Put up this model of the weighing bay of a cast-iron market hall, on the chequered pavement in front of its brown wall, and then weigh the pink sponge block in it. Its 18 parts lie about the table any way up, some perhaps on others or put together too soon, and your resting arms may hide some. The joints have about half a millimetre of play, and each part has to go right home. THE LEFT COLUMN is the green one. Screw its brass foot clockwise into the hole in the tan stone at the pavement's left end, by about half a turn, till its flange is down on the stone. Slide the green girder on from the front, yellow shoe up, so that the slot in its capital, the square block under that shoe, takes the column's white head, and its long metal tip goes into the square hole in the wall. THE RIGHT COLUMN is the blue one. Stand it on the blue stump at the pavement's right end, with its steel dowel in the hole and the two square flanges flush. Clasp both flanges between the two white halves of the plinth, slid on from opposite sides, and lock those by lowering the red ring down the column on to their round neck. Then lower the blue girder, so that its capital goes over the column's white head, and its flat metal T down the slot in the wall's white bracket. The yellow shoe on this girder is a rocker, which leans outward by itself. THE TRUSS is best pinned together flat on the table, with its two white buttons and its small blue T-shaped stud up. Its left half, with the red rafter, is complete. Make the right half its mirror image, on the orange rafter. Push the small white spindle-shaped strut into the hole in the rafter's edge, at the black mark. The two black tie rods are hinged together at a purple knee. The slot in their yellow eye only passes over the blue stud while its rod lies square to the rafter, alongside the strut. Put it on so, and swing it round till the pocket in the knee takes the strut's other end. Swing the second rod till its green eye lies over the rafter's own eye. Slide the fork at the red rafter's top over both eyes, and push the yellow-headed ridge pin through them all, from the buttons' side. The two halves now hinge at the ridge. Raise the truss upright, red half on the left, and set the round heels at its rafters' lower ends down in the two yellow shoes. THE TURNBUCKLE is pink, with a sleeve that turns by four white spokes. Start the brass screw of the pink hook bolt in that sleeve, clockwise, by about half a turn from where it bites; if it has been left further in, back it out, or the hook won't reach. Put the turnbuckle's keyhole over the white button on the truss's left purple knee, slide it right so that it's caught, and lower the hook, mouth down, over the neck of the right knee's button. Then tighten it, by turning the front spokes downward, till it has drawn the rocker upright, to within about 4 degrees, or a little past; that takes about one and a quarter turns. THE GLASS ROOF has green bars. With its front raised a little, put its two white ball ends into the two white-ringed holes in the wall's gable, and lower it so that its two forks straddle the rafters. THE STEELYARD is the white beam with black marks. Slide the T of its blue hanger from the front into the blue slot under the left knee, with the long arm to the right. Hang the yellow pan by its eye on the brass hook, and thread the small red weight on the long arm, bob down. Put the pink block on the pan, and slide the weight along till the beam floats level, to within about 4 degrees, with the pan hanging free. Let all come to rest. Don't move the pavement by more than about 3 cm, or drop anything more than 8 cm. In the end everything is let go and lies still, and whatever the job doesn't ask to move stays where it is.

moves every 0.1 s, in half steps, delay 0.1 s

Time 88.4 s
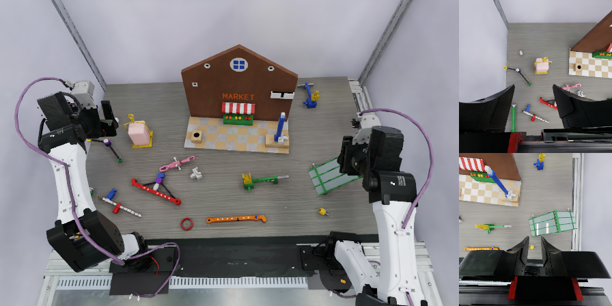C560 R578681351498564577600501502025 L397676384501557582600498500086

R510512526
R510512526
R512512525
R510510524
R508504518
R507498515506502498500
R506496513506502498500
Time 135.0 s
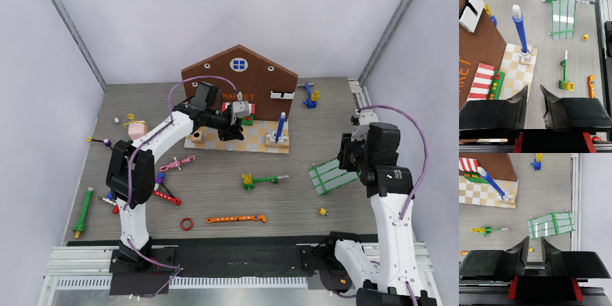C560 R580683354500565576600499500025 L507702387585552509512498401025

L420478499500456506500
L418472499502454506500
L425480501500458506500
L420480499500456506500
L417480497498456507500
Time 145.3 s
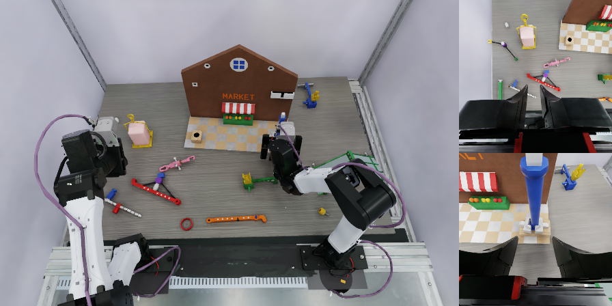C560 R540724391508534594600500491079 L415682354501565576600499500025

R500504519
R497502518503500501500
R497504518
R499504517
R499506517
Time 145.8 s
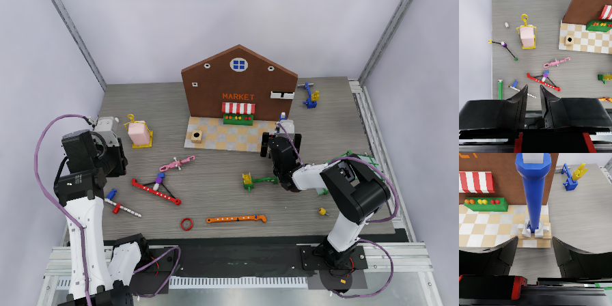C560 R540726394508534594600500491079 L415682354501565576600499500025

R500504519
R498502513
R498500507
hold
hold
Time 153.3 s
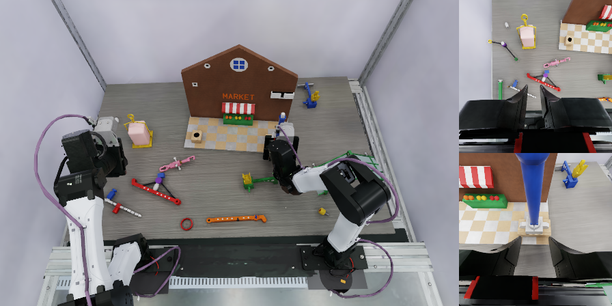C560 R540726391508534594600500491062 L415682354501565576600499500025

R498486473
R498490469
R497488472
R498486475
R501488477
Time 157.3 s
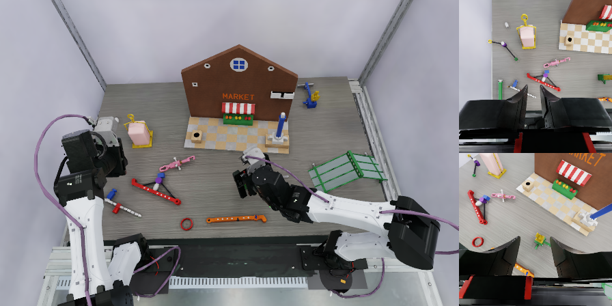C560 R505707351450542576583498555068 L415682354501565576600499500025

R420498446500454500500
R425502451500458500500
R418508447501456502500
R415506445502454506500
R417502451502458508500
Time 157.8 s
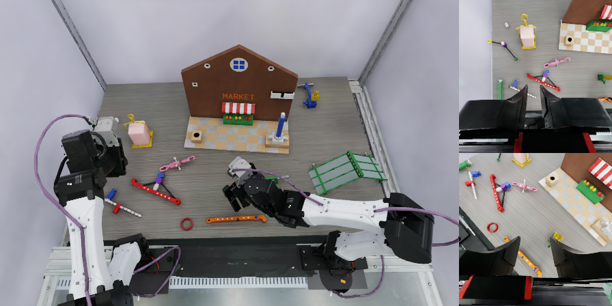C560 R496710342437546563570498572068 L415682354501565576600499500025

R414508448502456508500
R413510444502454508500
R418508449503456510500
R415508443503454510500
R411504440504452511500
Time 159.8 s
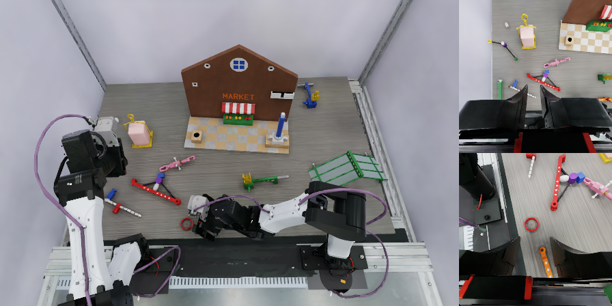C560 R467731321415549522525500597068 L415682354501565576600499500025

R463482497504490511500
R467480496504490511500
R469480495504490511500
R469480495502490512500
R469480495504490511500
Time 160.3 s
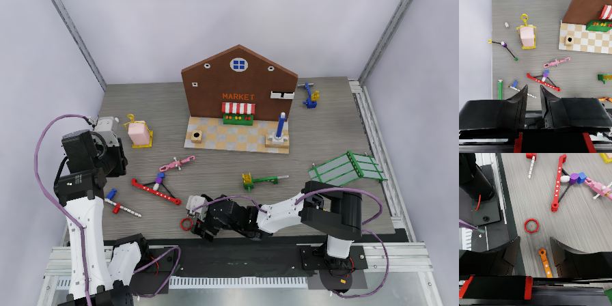C560 R466732321415548522525500597068 L415682354501565576600499500025

R471482495504490511500
R471482495503490510500
R473484494503490510500
R473484494503490510500
R473484494503490510500
R473484494503490510500
R473484494503490510500
R473484494503490510500
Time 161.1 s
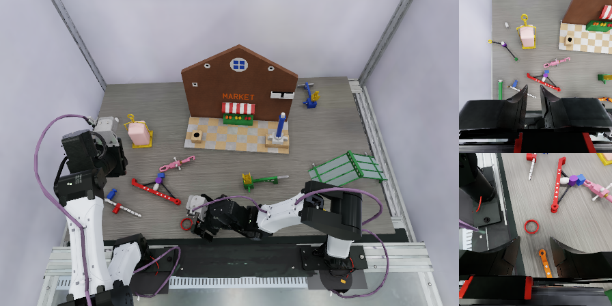C560 R465731321415547522524499597068 L415682354501565576600499500025

R475486493501492508500
R482488495500494506500
R491492497
R495496497
hold
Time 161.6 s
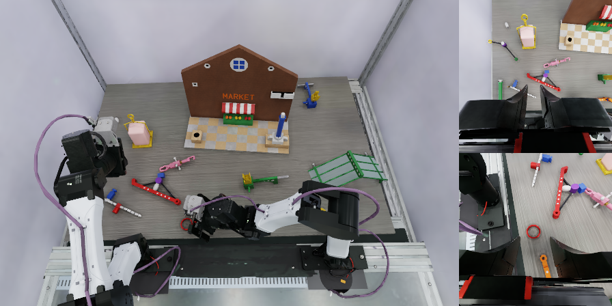C560 R462729320412544519521500598068 L415682354501565576600499500025

hold
R489512497499496498500
R480522498499494496500
R480524498497496497500
R483524499497496497500
R487518500
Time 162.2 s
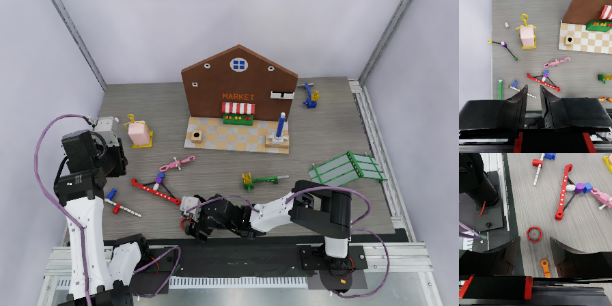C560 R460732320413546517519500598068 L415682354501565576600499500025

R485512500
R488512502
R488512502
R490508501
R490510501
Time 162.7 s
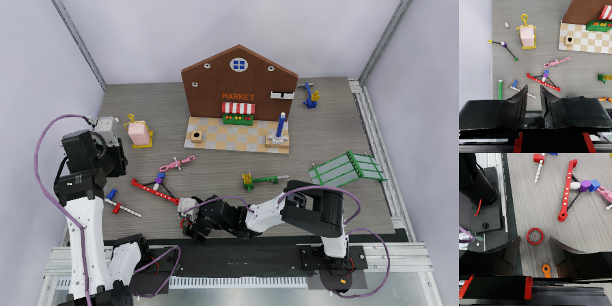C560 R458736320413546516519500598068 L415682354501565576600499500025

R488510502
R490508501
R494506502
hold
hold
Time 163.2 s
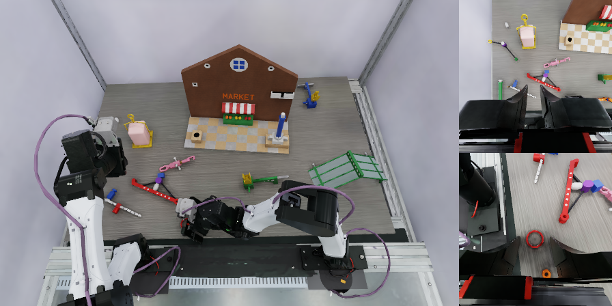C560 R456737321413546516519500598068 L415682354501565576600499500025

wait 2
R502502499501500502500
R502502499502500508500
R504500499504500511500
R508504499504502513500
R514510498504502513500
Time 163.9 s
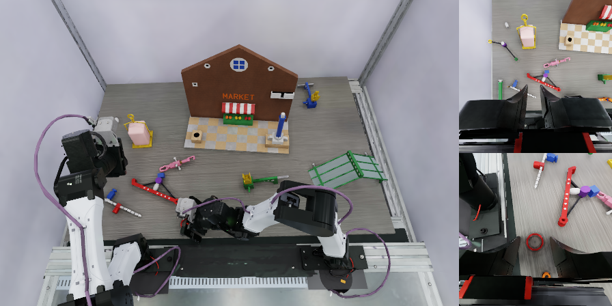C560 R455736321410541517518500598068 L415682354501565576600499500025

R512508498506502513500
R510506499505502509500
R508500499504502507500
R510502497
R511508496
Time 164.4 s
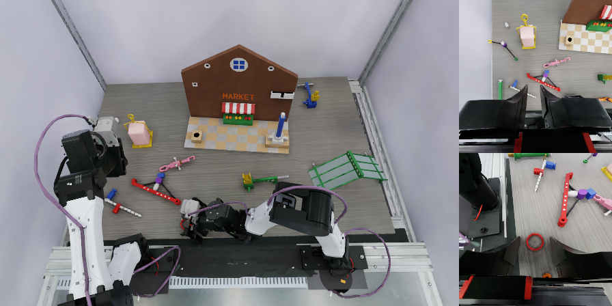C560 R454736321408534518518499598068 L415682354501565576600499500025

R513514496
R516516497
R516516497
R516516497500502494500
R516518499500502494500
R516518497500502494500
R516518497500502494500
R516516497500502494500
R516518499500502494500
R516518497500502494500
R516518497500502494500
R516518497500502494500
R516518499500502494500
R516518499500502494500
R515516500
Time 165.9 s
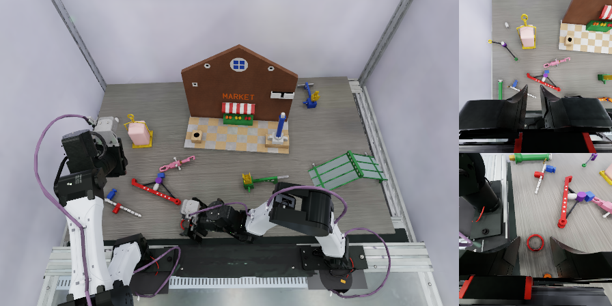C560 R454735320407533517518499598068 L415682354501565576600499500025

R512512498
R512512498
R511510501
R509508501
R509508501
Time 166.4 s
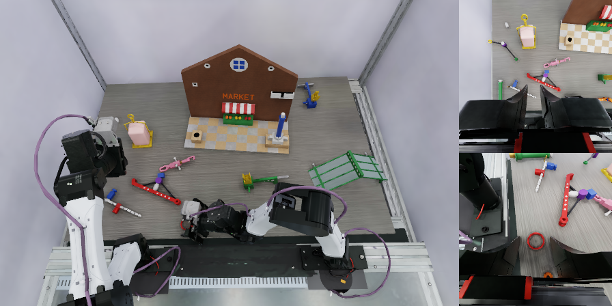C560 R455736320407534517518499598068 L415682354501565576600499500025

R509508501
R509508501
R507506502
R507506502
R507506502
R507506502
R507506502
R505504503
R505504503
R505504503
R505504503
R505504503
R505504503
R505502503
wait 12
R503502501499500498460
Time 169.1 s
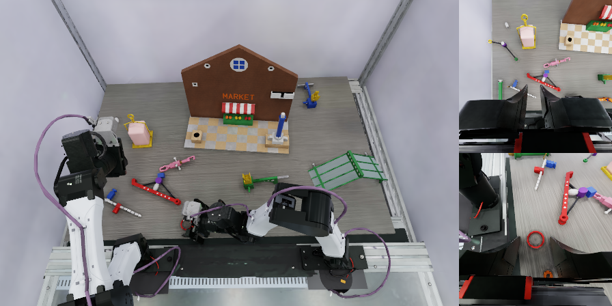C560 R456737320408534518519499598068 L415682354501565576600499500025

R502502499499500498460
R500502500499500498460
R500502500499500498461
R500502500499500498461
R500502500500500500461
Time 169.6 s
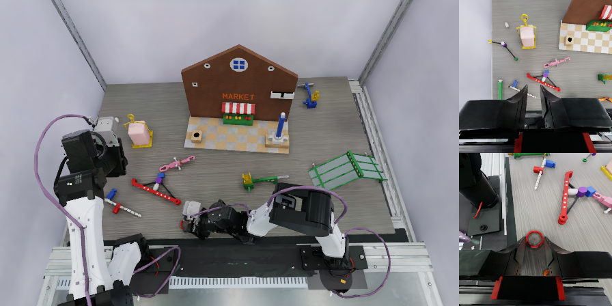C560 R456737320408534518519499598040 L415682354501565576600499500025

R500462500
R500424500
R506388504498502501490
R503360510499504504490
R517380528497512505490
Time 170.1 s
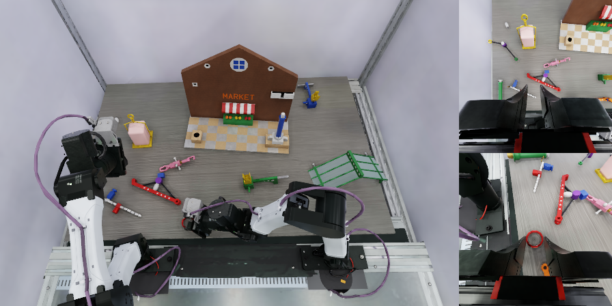C560 R458728320409536519520498598040 L415682354501565576600499500025

R529408545496520501490
R540440552495526497490
R549452566493532498490
R554450569492534501490
R553446567492534502490
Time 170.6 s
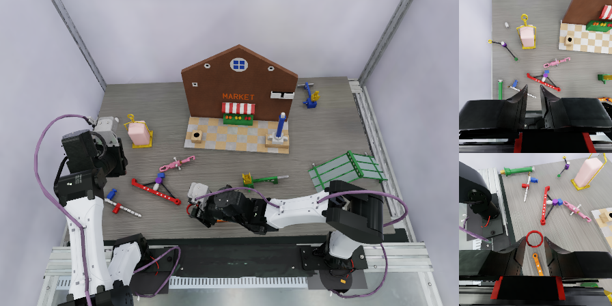C560 R465713327412537530531497595040 L415682354501565576600499500025

R557446568492534502490
R557450566492534502490
R557454566492534502490
R557450566492536502490
R555446566493536504490
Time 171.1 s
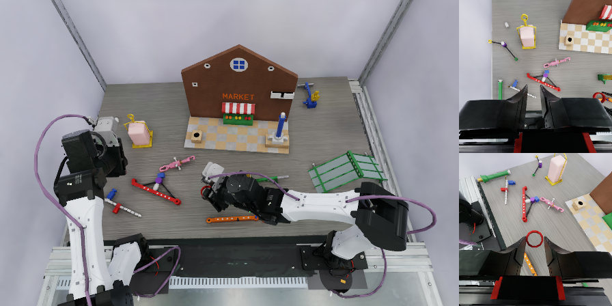C560 R477706339421539547550498587040 L415682354501565576600499500025

R551440568494534506490
R550430570496534508490
R549426573497536509490
R549426568497534509490
R552430569497536509490
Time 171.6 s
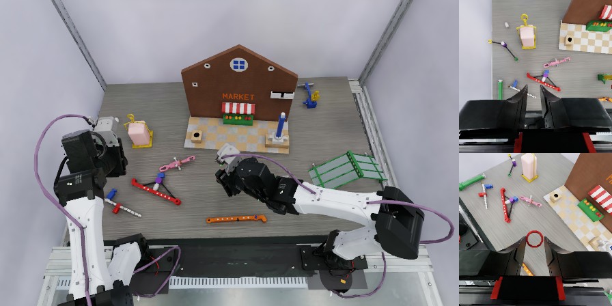C560 R489700350433542561567498575040 L415682354501565576600499500025

R556434570497536509490
R554438571499536509490
R557440572499536509490
R559442571499538511490
R559442571501536510490
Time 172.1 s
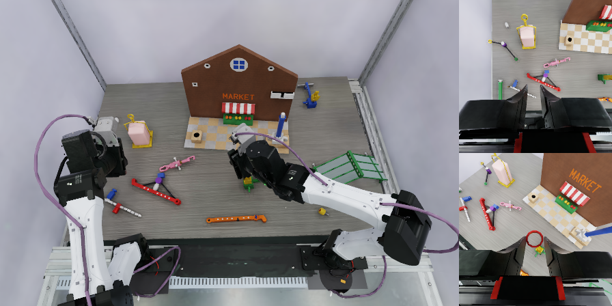C560 R501693361448544573581498559040 L415682354501565576600499500025

R561444573501538510490
R562444575504538511490
R559446573504538511490
R560452575504538511490
R561456577503538510490
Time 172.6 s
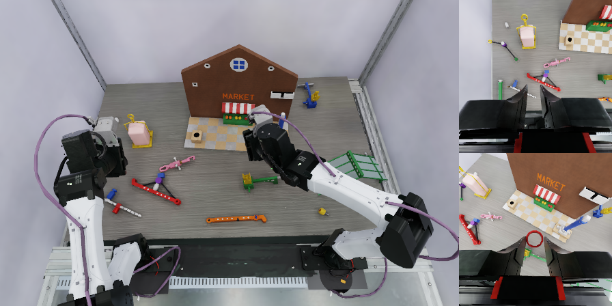C560 R514688373466544583592498539040 L415682354501565576600499500025

R559462578503538510490
R559466578502538508490
R561466577502538508490
R561464577502538508490
R561464577503538510490
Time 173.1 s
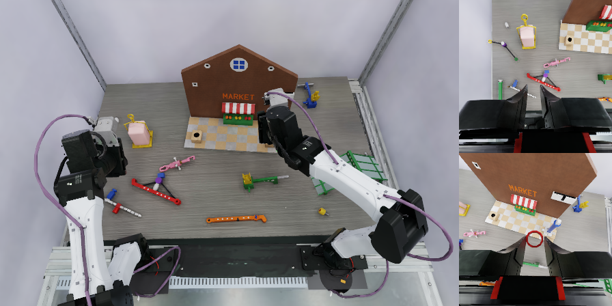C560 R527685385485544589598497518040 L415682354501565576600499500025

R557466572502536508490
R550470564502532508490
R541472556504526507490
R528476541504520507490
R520488536504516507490
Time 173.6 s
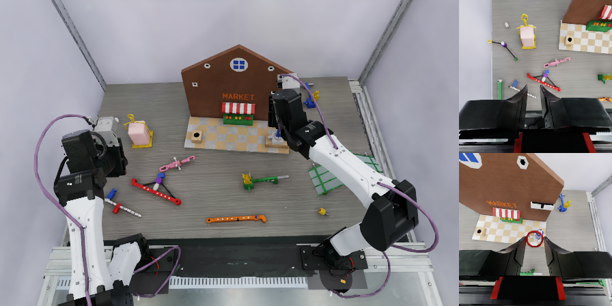C560 R537682395502544590600497500040 L415682354501565576600499500025

R514494531505514509490
R512500532505512509490
R512498530507512508490
R507500529507510508490
R502504527507508508490
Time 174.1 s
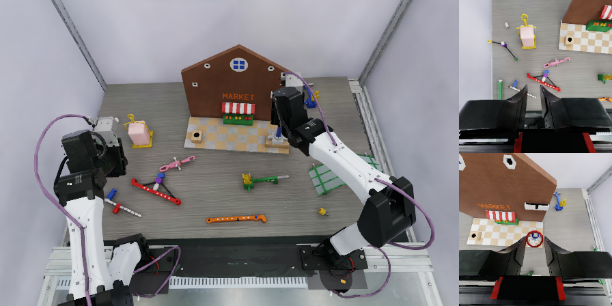C560 R540683397506545589600496495040 L415682354501565576600499500025

R502508525507506508490
R501514523507506508490
R501508523507506508490
R499500523507506508490
R499492523507506508490
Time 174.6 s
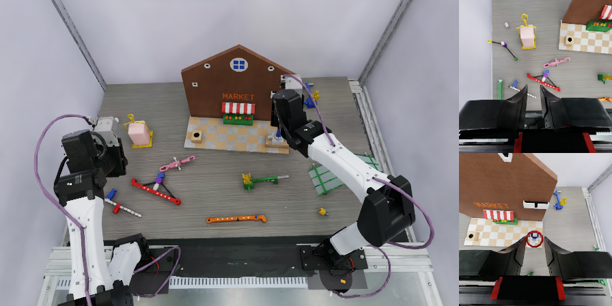C560 R540686397507545589600496494040 L415682354501565576600499500025

R499492523507506508490
R499492523507506508490
R499492523507506508490
R499492523507504508490
R499492523507504510490
R498490520507504508490
R497488516507504508490
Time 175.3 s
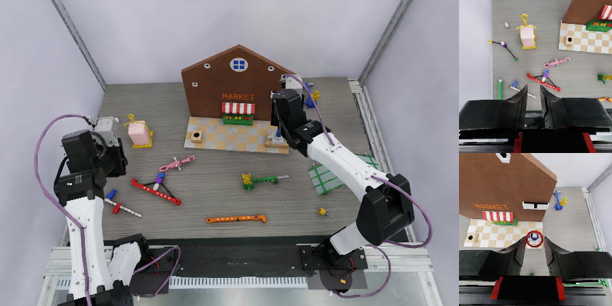C560 R541686398508545589600497493040 L415682354501565576600499500025

R496490514506502506490
R496490514506502506490
R496492514506502506490
R498492513504502505490
R498494513504502505490
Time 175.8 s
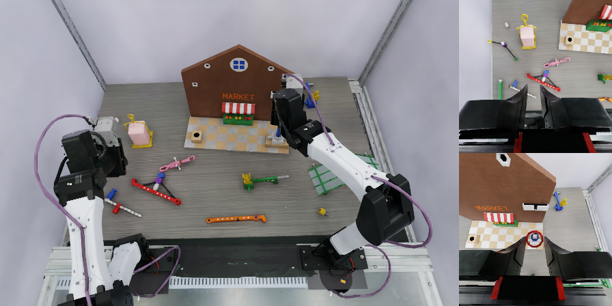C560 R540686399508544590600498493040 L415682354501565576600499500025

R497494511504502505490
R497494511504502505490
R497494511504502505490
R497494511504502505490
R497494511504502505490
R497494511504502505490
R499494511
R501492508
R500490506
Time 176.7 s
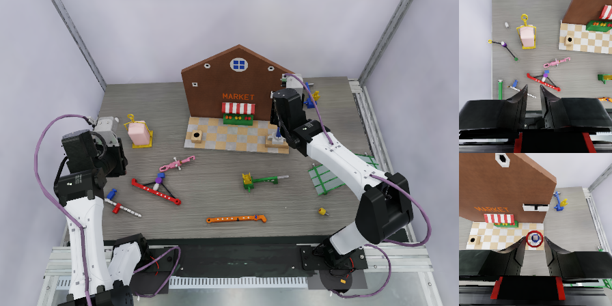C560 R540686400508543590600499492040 L415682354501565576600499500025

R497490505
R497490505
R497492505
R497492505
R497490505
R499490503
R499490503
R499490503
R499494503504500501490
R499496503506500500490
R499500503508500499490
R500508500508500498490
R501510496505500496490
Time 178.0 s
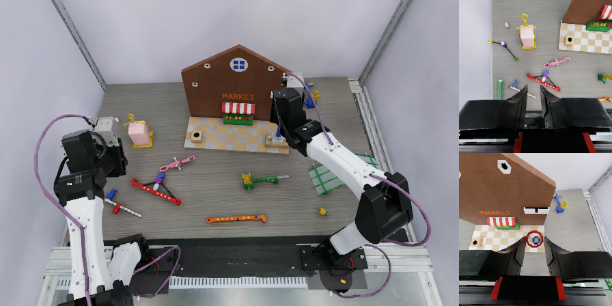C560 R540686401508541591600501491040 L415682354501565576600499500025

R501504496
R501498496
R500498494
R499500492
R499502492
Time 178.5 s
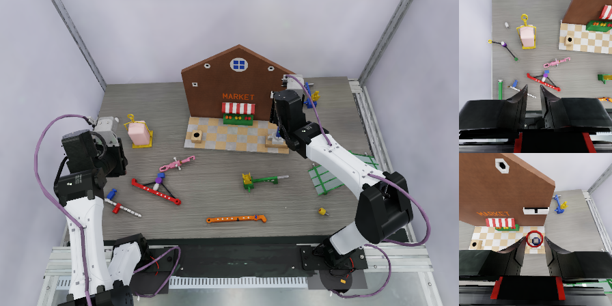C560 R540686401508539592600502490040 L415682354501565576600499500025

R499502492
R499502492
R499502492
R499504492
R499502492
R500498494
R501494496
R499494496
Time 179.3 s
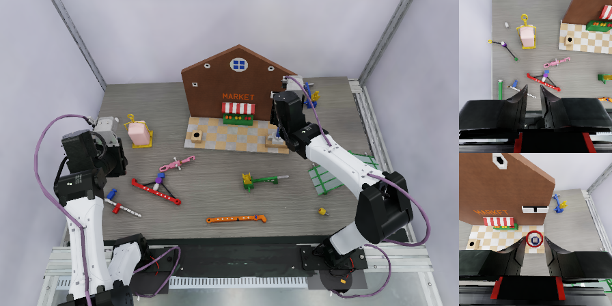C560 R541688401509540591600500490040 L415682354501565576600499500025

R498494494
R498494494
R501494496
R501494496
R501494496
R498494494
R498494494
R499494496
R501494496
R501494496
R501494496
R501492496
R501492496
R499492496
R499494498
R499504498
R499512498
R499522498
R499524498
R498528501
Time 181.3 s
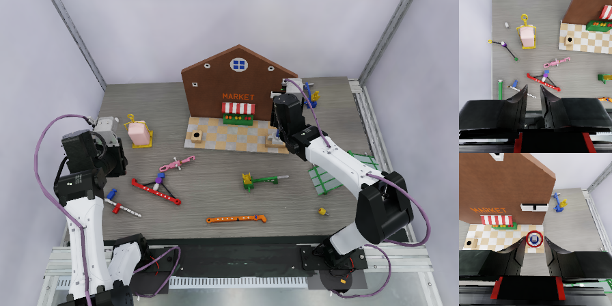C560 R541690400509540591600499490040 L415682354501565576600499500025

R496534501
R497544503
R496552506
R496558506
R494564508
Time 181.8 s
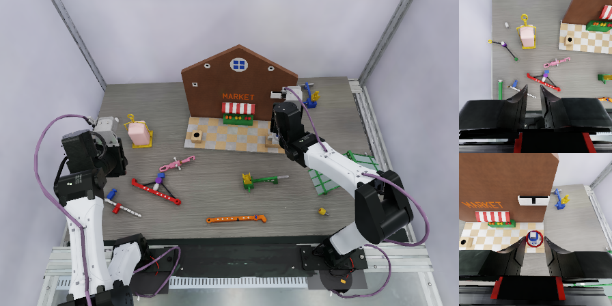C560 R541697400509539592600500490040 L415682354501565576600499500025

R494566508
R492564509
R492544509
R494538506
R494534508
